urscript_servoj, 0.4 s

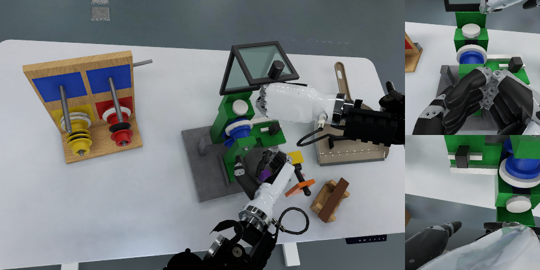R joints 108 -13 -63 83 -142 -25 -31, 482 -89 222, 60 0 -80, -15 98 -11, 33, tips -34 97 197, -38 154 216, -44 110 161, -64 116 153, -85 122 146. L joints -22 -5 -17 -86 -127 -33 3, 357 -45 151, 78 16 -61, 19 -98 -1, 59, tips 39 96 193, 41 186 204, 46 120 151, 68 124 144, 89 128 137. Camera 146 195 762, 39 -19 -90, -7 -98 18
servoj([1.8789, -0.2238, -1.0996, 1.4506, -2.4711, -0.4358, -0.5388]) # right
rq_move(167) # right
set_thumb([-0.034, 0.097, 0.197]) # right
set_index([-0.038, 0.154, 0.216]) # right
set_middle([-0.044, 0.110, 0.161]) # right
set_ring([-0.064, 0.116, 0.153]) # right
set_little([-0.085, 0.122, 0.146]) # right
servoj([-0.3800, -0.0869, -0.2904, -1.5072, -2.2172, -0.5713, 0.0571]) # left
rq_move(96) # left
set_thumb([0.039, 0.096, 0.193]) # left
set_index([0.041, 0.186, 0.204]) # left
set_middle([0.046, 0.120, 0.151]) # left
set_ring([0.068, 0.124, 0.144]) # left
set_little([0.089, 0.128, 0.137]) # left

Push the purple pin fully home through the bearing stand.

servoj([1.8394, -0.2340, -1.0615, 1.4800, -2.3780, -0.4190, -0.5687]) # right
rq_move(153) # right
servoj([-0.3787, -0.0850, -0.2897, -1.5086, -2.2167, -0.5726, 0.0547]) # left
rq_move(80) # left
set_thumb([0.039, 0.097, 0.193]) # left
set_index([0.041, 0.185, 0.204]) # left
